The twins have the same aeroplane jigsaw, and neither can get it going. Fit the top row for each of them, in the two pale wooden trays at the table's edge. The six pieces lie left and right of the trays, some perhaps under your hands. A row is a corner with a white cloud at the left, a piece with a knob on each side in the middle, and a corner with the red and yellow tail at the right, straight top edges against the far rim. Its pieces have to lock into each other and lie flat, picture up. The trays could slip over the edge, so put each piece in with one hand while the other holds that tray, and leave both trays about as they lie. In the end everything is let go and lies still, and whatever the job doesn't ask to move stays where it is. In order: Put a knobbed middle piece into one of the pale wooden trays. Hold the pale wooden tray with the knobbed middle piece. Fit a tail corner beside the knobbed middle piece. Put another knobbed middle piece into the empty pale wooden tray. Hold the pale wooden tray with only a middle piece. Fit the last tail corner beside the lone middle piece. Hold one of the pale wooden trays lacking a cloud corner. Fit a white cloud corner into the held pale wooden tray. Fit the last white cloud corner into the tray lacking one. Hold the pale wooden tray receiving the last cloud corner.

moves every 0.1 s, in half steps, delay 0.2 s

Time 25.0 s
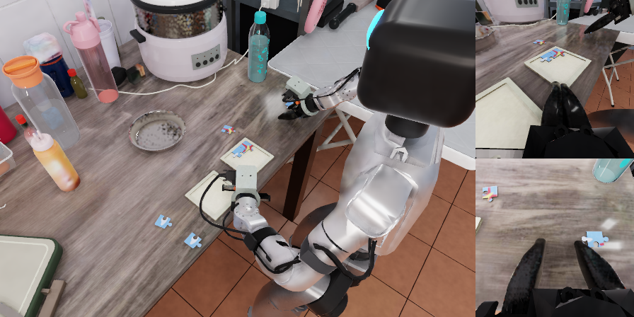C551 R540680445441569543559501580044e602621418 L508683385504536593600499496000e526645305

R525498539505500502500 L503506496
R518500523 L503506496
R513502509 L503508496
R513502509 L503506496
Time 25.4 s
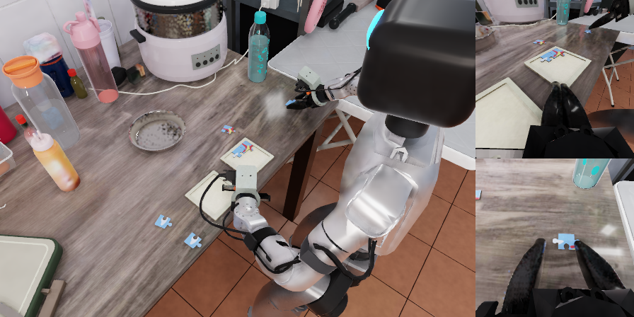C551 R546680454436564543557502582044e604619418 L508683385504536593600499496000e526645305

R511502508 L503506496
R512502510 L503508496
R511502508 L503506496
R507500505 L503506496
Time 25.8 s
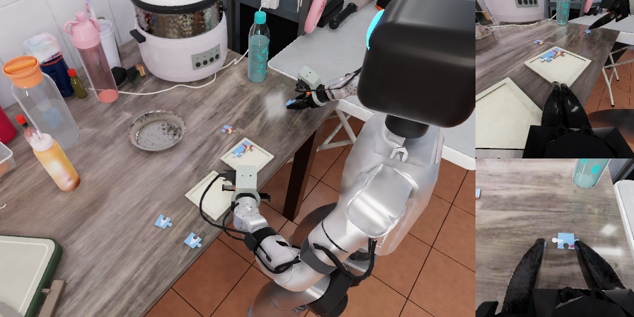C551 R546680454437565543557502582044e604619418 L508683385504536593600499496000e526645305

L502508495
L503506496
L503506496
L503508496
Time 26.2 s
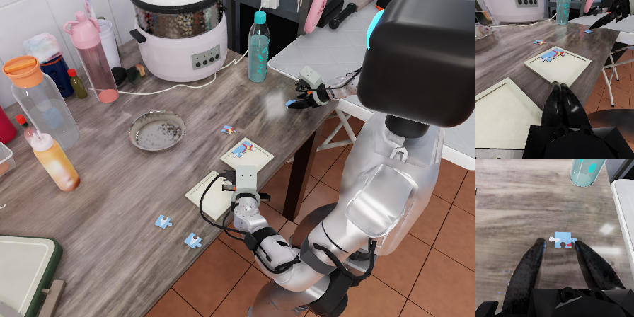C551 R547680455438565543558501582044e604619417 L508683385504536593600499496000e526645305

L502508495
R504510505 L503494496
R507520510500502500500 L502480499
R506526508 L502470499
R504526505 L498464501
R504522498 L488454494506496499500
R503518496 L480446490510496502500
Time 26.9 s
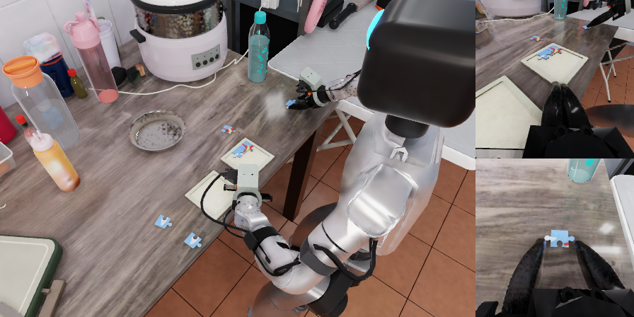C551 R548683456438565544559501581044e604621417 L510683383506542591600498494000e525644303

R500512496 L462448472510496502500
R500508496 L450452457510498502500
R501508493498498501478 L439460443510496502500
R501508493497498499478 L436460442514496502500
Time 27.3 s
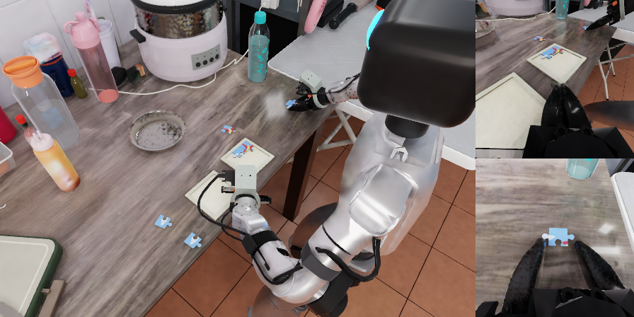C551 R549684457438564545559500581044e603623417 L508680378506544590600497495000e524641299

R501508493497500499487 L431470436513496505500
R501510493497500499493 L428474433513496505500
R499498494499500498493 L430482434512496506500
R498486496499500498493 L431486436511494508500
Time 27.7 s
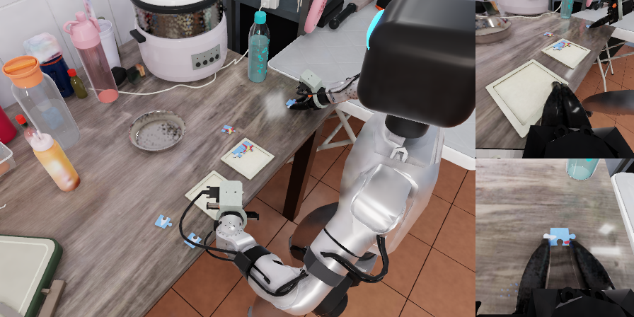C551 R549684457437564545559501581029e603623417 L499679366507543590600495495000e524638294

R488482484 L442494450511494508500
R477480476 L451498468511494508500
R451480444498502501490 L464490486511496508500
R433480421497504499490 L472482493509496509500
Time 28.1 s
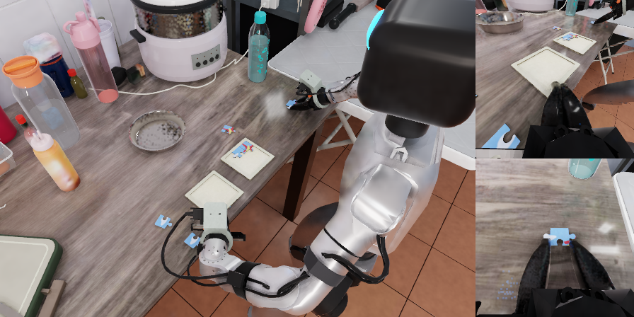C551 R548684455439565544558500581029e603622417 L492681355506542591600494496000e523637294

R416480401496504497504 L479476503509496509500
R411484390495504498500 L481474507509496509500
R414486386496502495490 L481474507510496506500
R417488389497502495490 L483476506508498507500
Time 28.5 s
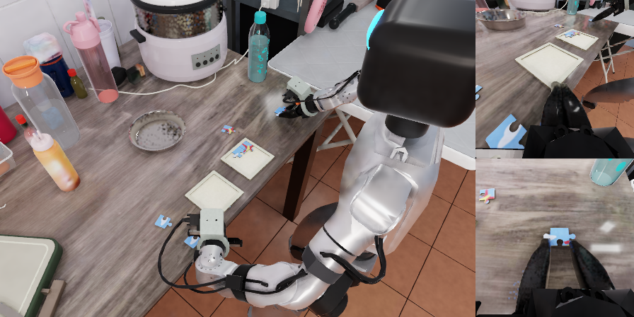C551 R536681442440566545560500580028e600624418 L491683353506542591600494496000e523638296

R419492388497502493504 L484480503507498505500
R420496385497502493500 L490488503504498505500
R421494392499504494500 L493494499
R423496395501504493490 L498496501
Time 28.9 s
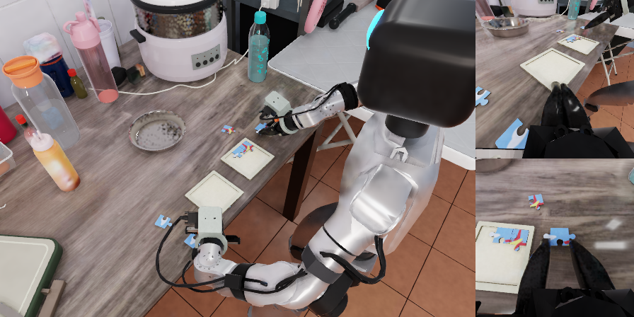C551 R520679421442569544562502579028e588636415 L489680354504539592600497497000e523638296

R422498398501506493490 L498498501
R421498401501506493504
R421500401500506496500
R419500401500506496500
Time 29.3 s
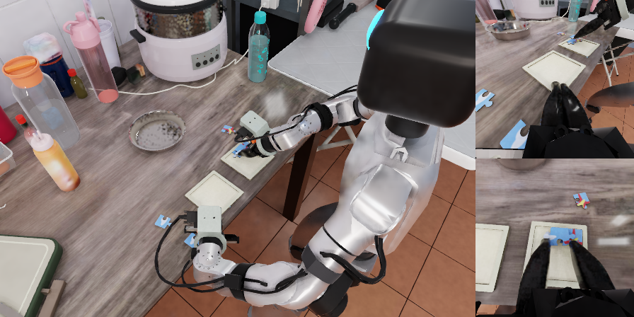C551 R505679400446572543563501578028e569644406 L488679354503538592600498497000e522638296

R420502403500506496500
R422504409500506496500
R441506433
R458508454
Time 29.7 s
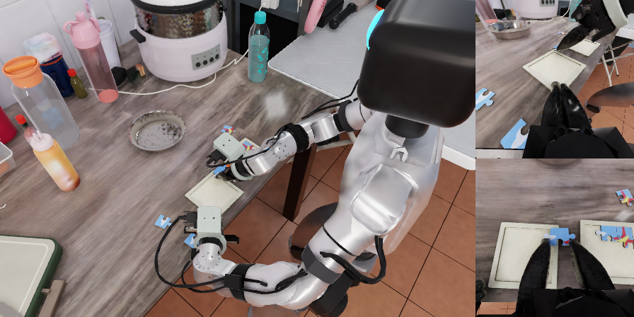C551 R490679381450575542565501576028e552643389 L488680354503538592600498498000e522638296

R477502480
R487494491
R490488494
R489486492
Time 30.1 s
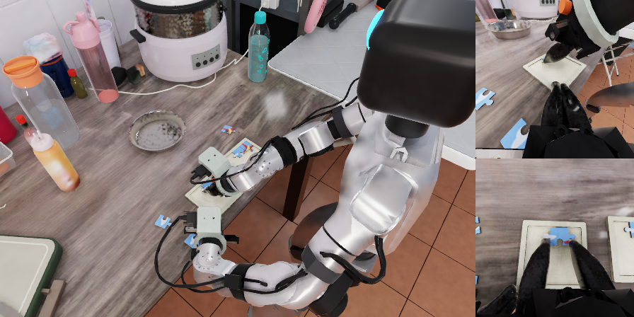C551 R484682374453577543567499574028e545638378 L488680354503538592600498498000e522638296

R488486490
R490484489
R493488490
R496492491
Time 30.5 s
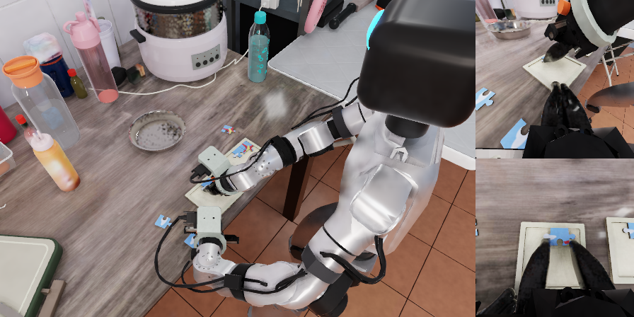C551 R484681375453576544567499574028e545638378 L488680354503538592600498498000e522638296

R496496497
hold
hold
hold
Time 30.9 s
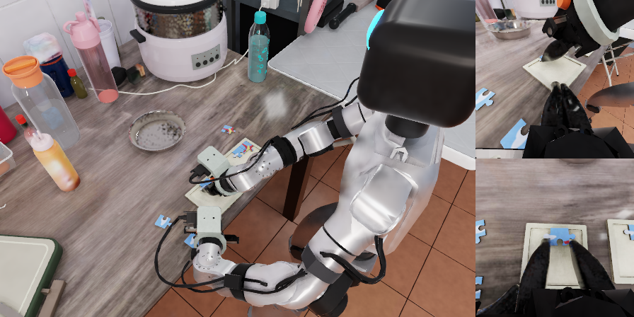C551 R483680374451575544566500575028e545638378 L488680354503538592600498498000e522638296

hold
R498508496499504498500 L499508498
R497514493499508498500 L497514499
R496512497500508500500 L497518499
R500508509502506499500 L498520496
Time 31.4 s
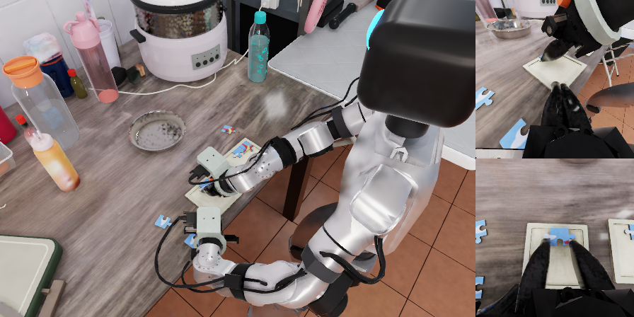C551 R483681373451575544567500574028e544637377 L488680354503538593600497498000e522639297

R499502507 L501522493
L501524488
L500516491
L502514490
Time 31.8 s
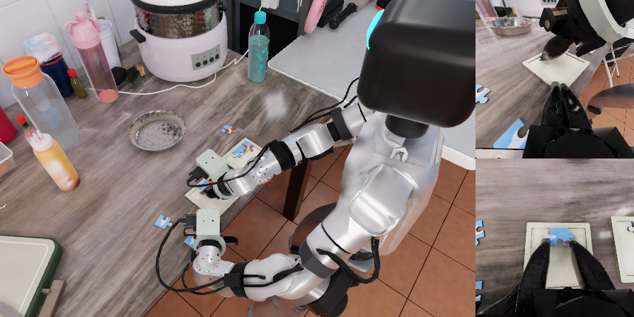C551 R482682373453575546569499572028e544636374 L487683354502537593600497498000e522640301

L505514491495500498500
L506512490495502498500
L505512493495502498500
L505512493495502498500
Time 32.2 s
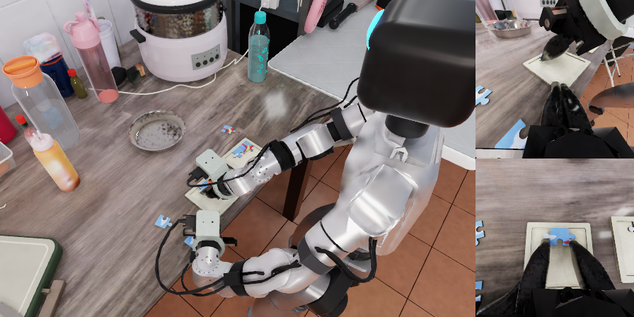C551 R482682373453575546569499573028e544636374 L487683354503536593600499498000e521641303

L505512493
L506510495
L506508495
L505508496
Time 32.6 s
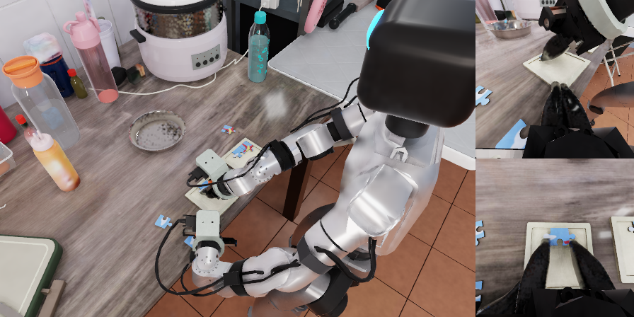C551 R482682373453575546569499573028e544636374 L487683354503536593600500497000e521641304

L504508494
L505508496
L503506496
L503506496
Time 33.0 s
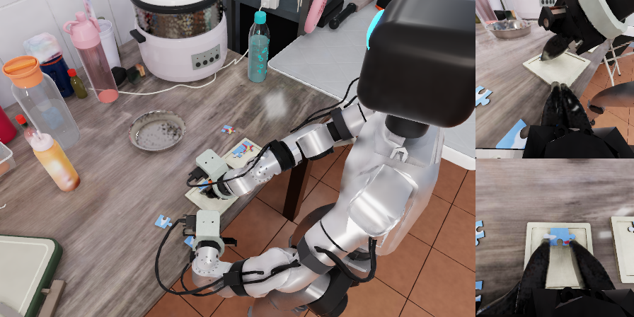C551 R482682373453575546569499573028e544636374 L487683354503536593600500497000e521641304

L503506496
L503506496
L503506496
L505506496
L503506496
L503506496
L503506496
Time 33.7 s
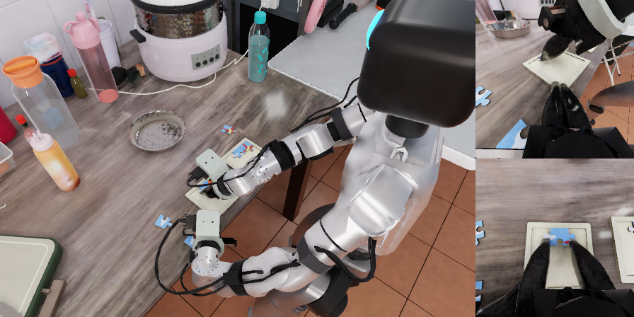C551 R482682373453575546569499573028e544636374 L487683354503536593600500497000e521641304

L505506496
L505506496
R500502500 L505506496
R500504500 L503506496
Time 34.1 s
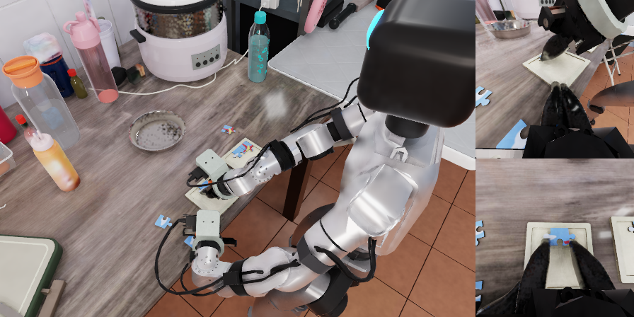C551 R482682373453575546569499573028e544636374 L487683354503536593600500497000e521641304

R501504502 L503506496
L503506496
R497502504 L503506496
R496502506 L503506496
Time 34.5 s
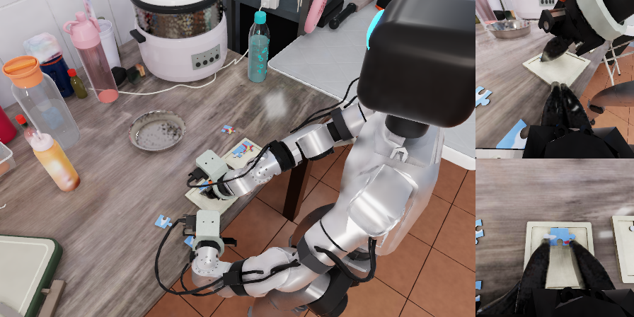C551 R482682373453576545569499573028e544636373 L487683354503536593600500497000e521641304

R499502507 L505506496
L503506496
L505506496
L505506496
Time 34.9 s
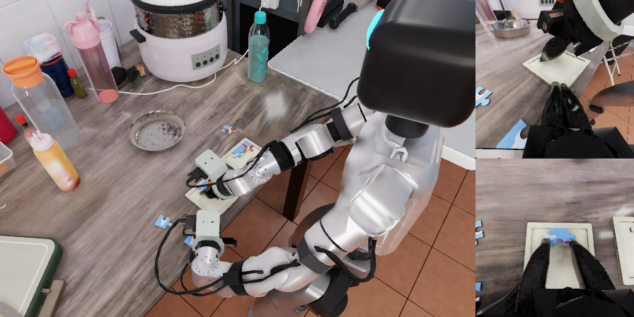C551 R482682373453575545569499573028e543635373 L487683354503536593600500497000e521641304

R499500503500502500514 L504506498
R501500502500502500512 L503506496
R501500502500502500507 L505506496
L503506496
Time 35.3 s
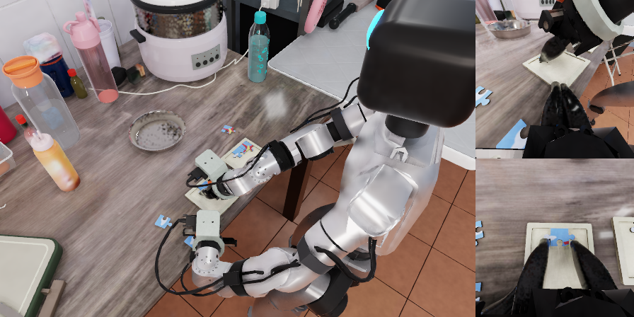C551 R482682373453575546569499573036e543635373 L487683354503536593600500497000e521641304

L503506496
L505506496
R503492501 L503506496
R502484499 L505506496
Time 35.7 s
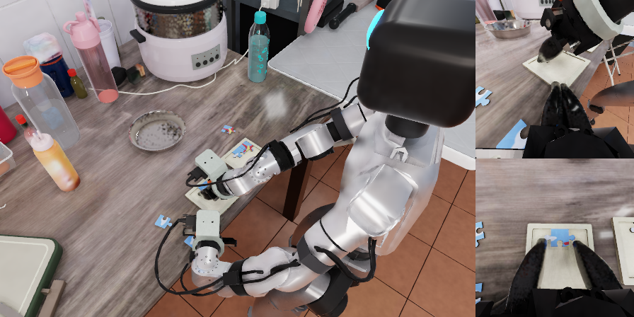C551 R482682373452575546569500572040e543635373 L487683354503536593600500496000e521641304

R505482511500494500505 L503506496
R509488527501490502505 L504506498
R517490563501482506500 L503506496
R523488589503476507500 L503506496
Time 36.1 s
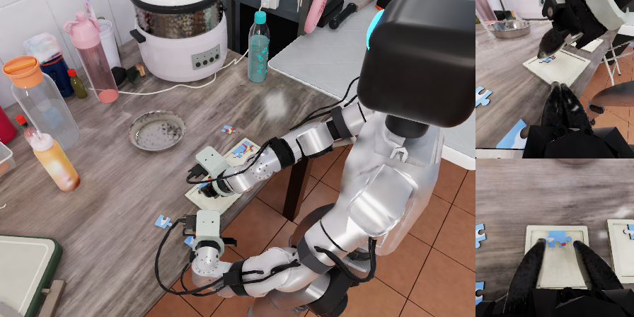C551 R483680376453575546569499572042e545636378 L487683354503536593600500497000e521641304

R526484603503468510500 L503506496
R525484601502464513500 L503506496
R529490619502468513500 L503506496
R525490612502466513500 L503506496
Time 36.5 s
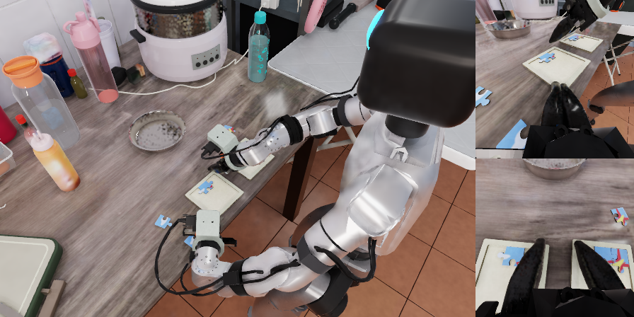C551 R487680393446572544562498579044e552641394 L487683354503536593600500496000e521641304

R521490608501468511500 L503506496
R522492609502470513500 L503506496
R516498583500478509500 L503506496
R512502565501486506500 L503506496
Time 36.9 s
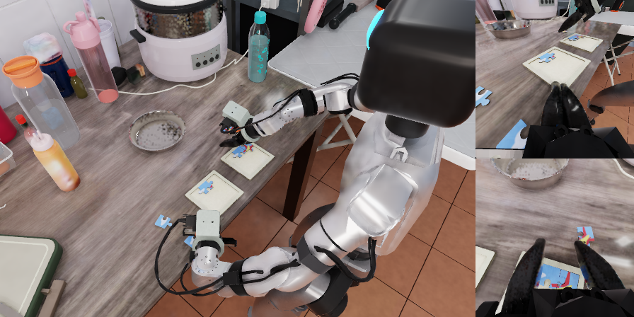C551 R494679417434567532543499590044e566636412 L487683354503536593600500496000e521641304

R500498533500494504500 L503506496
R502494528 L505506496
R498490514 L505506496
R498488514 L504506498
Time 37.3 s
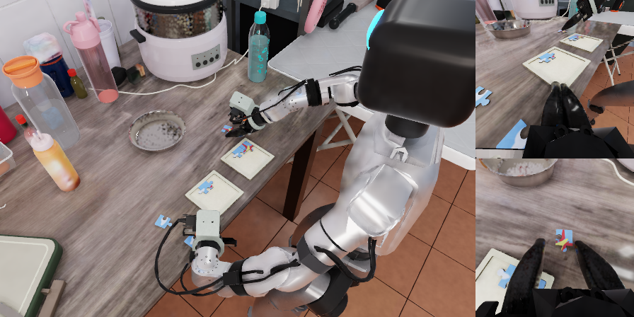C551 R496681426430566526535500594044e570633415 L487683354503536593600500496000e521641304

R498490514 L503506496
R497490512 L503506496
R496490511 L503506496
R496492506 L503506496
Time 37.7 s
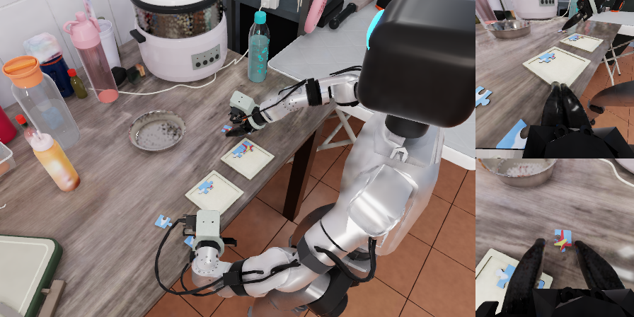C551 R496681426429566526535500594044e570633415 L487683354503536593600500497000e521641304

R498494505 L503506496
R499498503 L503506496
L503506496
L503506496
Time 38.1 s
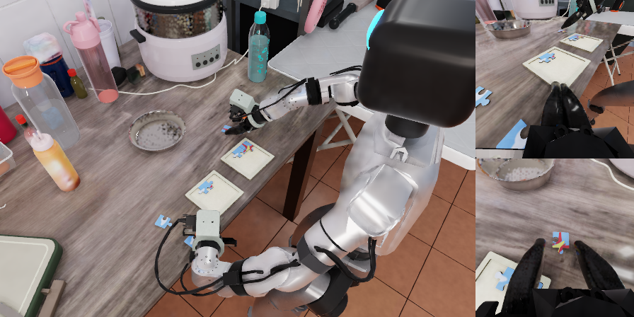C551 R496680427429565527536500593044e570633415 L487683354503536593600500496000e521641304

L503506496
L503506496
R501508502 L505506496
R502518504500502500500 L503506496
R501526502 L504506498
R504532498 L503506496
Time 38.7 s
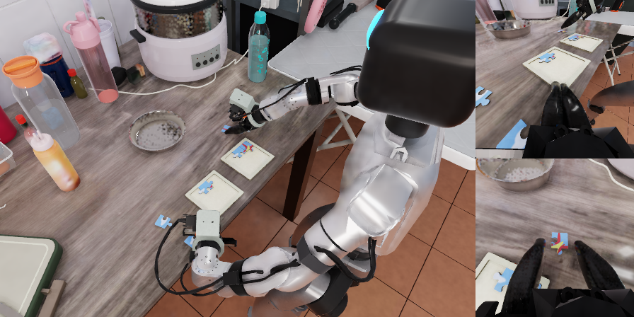C551 R496680428429565528536500593044e570633415 L487683354503536593600500496000e521641304

R506528499 L505506496
R508524498 L505506496
R506516495 L505506497
R504512494 L503506496
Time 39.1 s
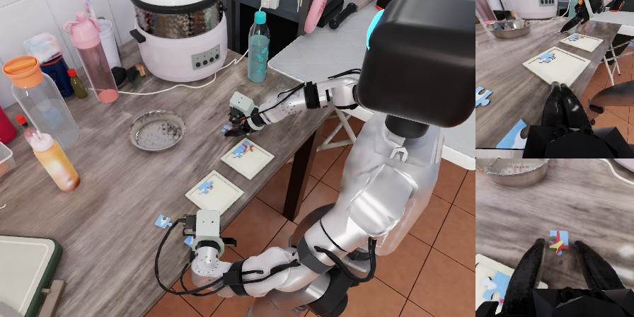C551 R496684429429564529537500593044e569635414 L487683354503536593600500497000e521641304

R504508494499500498478 L503506496
R505508496499500498478 L503506496
R505508496499500498487 L505506496
R504508494499498498494 L505506497
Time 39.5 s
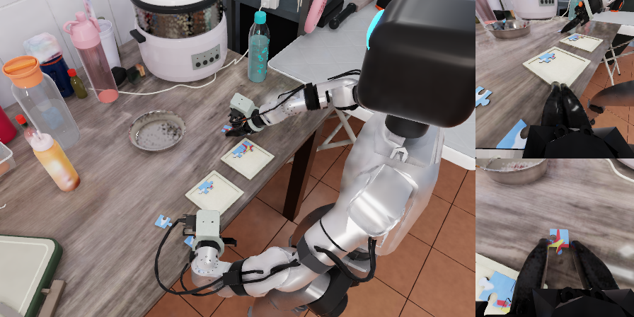C551 R496684428429564529537500593031e569635414 L487683354503536593600500496000e521641304

R504508494499498498494 L505506497
R505508496499498498494 L505506497
R503496496499500498504 L505506496
R501484497 L505506496
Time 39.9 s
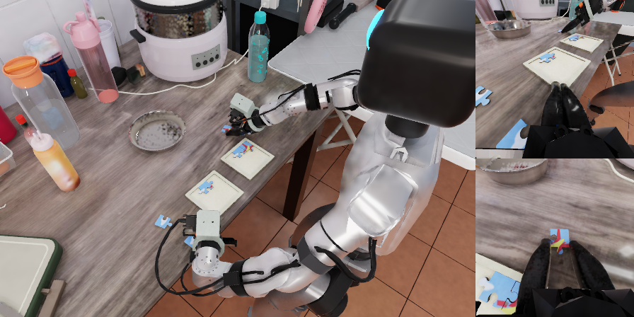C551 R496684428429564529537500593028e569636414 L487683354503536593600500497000e521641303

R499478485498502496500 L503506496
R491472473497506499500 L503506496
R484470439496514500500 L503506496
R480472412495520498500 L503506496
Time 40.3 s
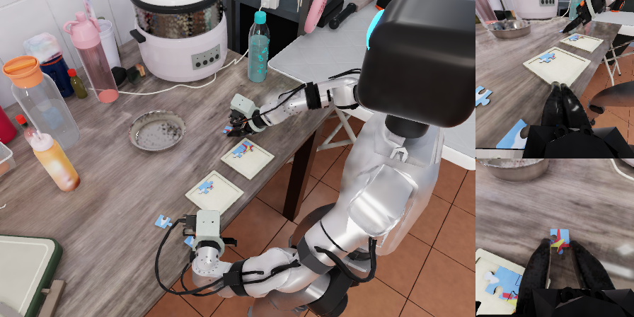C551 R497684426431566529537499593028e569635414 L487683354503536593600500497000e521641303

R476474385493522495500 L504506498
R481480387494526492500 L503506496
R480482385494528492500 L505506497
R480484390495530494500 L505506497
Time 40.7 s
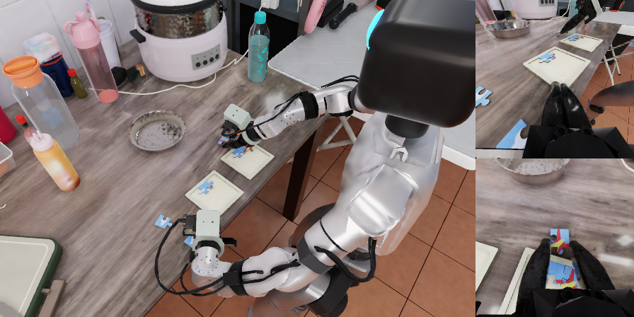C551 R494680409436569534547500588028e564639409 L487683354503536593600500496000e521641304

R480490390495528494500 L505506496
R483498395497526493500 L505506496
R488506430501522493500 L503506496
R491510453502516495500 L503506496
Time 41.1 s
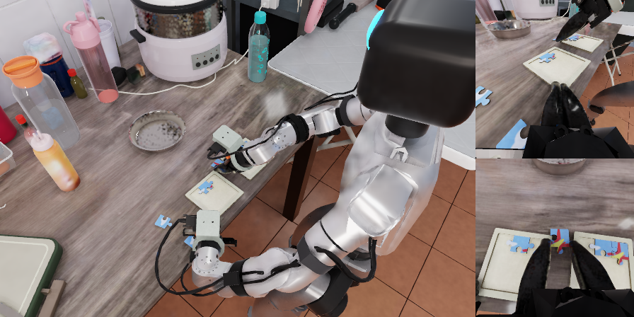C551 R490679387445574539560502580028e554642395 L487683354503536593600500497000e521641303

R496508487504510498500 L503506496
R496500491 L503506496
R495494498 L503506496
R496494497 L503506496
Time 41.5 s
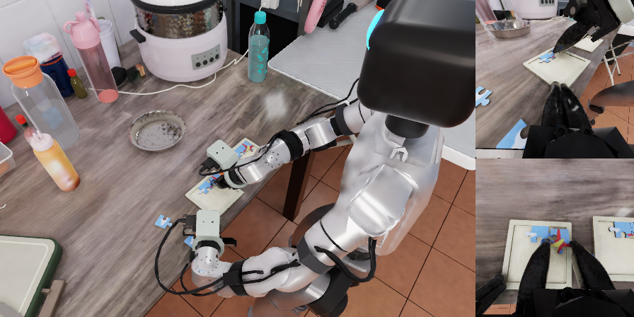C551 R489681379452576543567500575028e549642385 L487683354503536593600500497000e521641304

R496494497 L503506496
R496494497 L503506496
R496494495 L503506496
R496496497 L503506496
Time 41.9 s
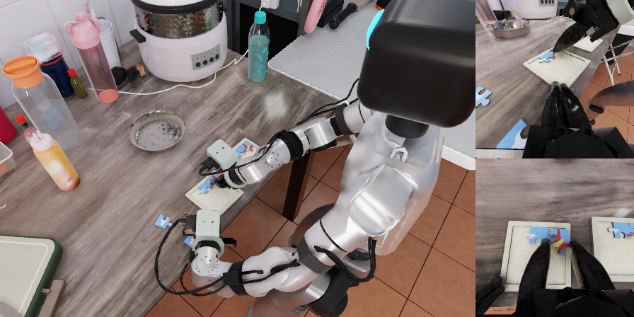C551 R489681379452576544567499574028e549642385 L487683354503536593600500496000e521641304

R499498498 L504506498
R499500498 L503506496
L505506496
L505506496
L504506498
L504506498
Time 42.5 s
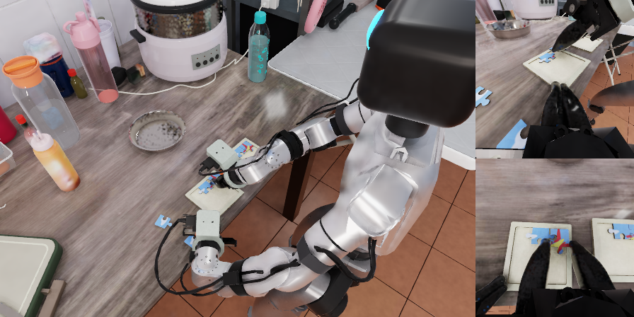C551 R488680379451575544567500575028e549642385 L487683354503536593600500496000e521641304

L503506496
R496506500500504500500 L505506497
R492512497 L503506496
R494510501 L504506498
R497506504 L503506496
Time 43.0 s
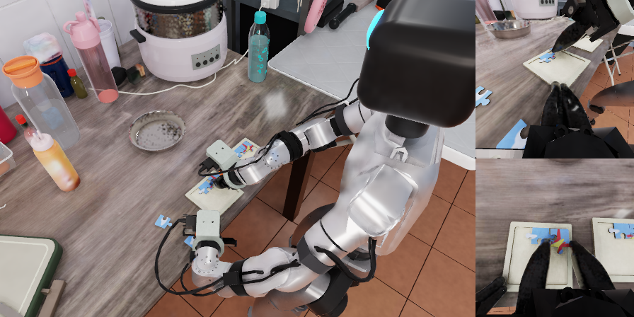C551 R488681379452575545567499574028e549642384 L487683354503536593600500497000e521641304

L505506496
L505506496
L505506497
L505506497
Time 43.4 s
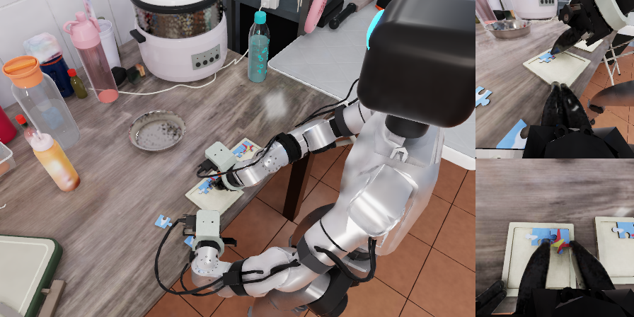C551 R487682379452575545568499573028e548641383 L487683354503536593600500496000e521641304

L504506498
L505506496
L503506496
L504506498
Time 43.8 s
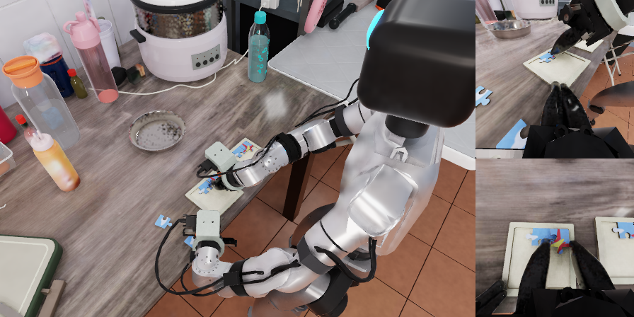C551 R487682379452575545568499573028e548641383 L487683354503536593600500497000e521641303

L503506496
L504506498
L505506497
R500504500 L505506496
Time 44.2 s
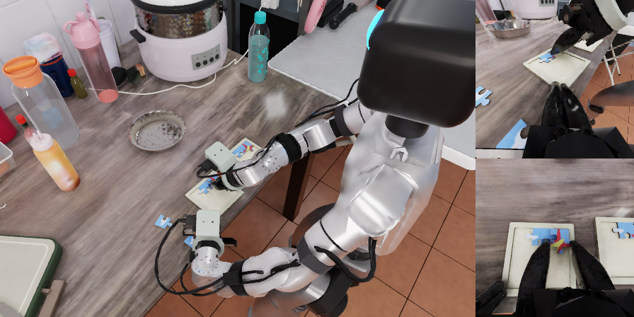C551 R487682379452575545568499573028e548641383 L487683354503536593600500497000e521641304

R498506501 L505506497
R499506503 L503506496
R501504502 L503506496
R499502503 L503506496
R497502504 L503506496
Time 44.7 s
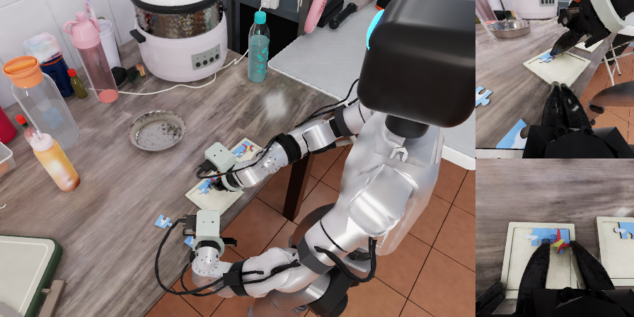C551 R487682379452575545568499573028e548641383 L487683354503536593600500497000e521641304

R499502503 L503506496
L504506498
L503506496
L504506498
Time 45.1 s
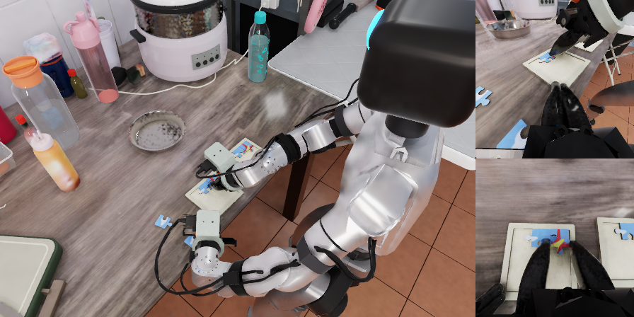C551 R487682379452575545568499573028e548641383 L487683354503536593600500496000e521641304

R501500502500502500514 L505506497
R501500502500502500512 L505506496
R501500502500502500507 L503506496
L504506498
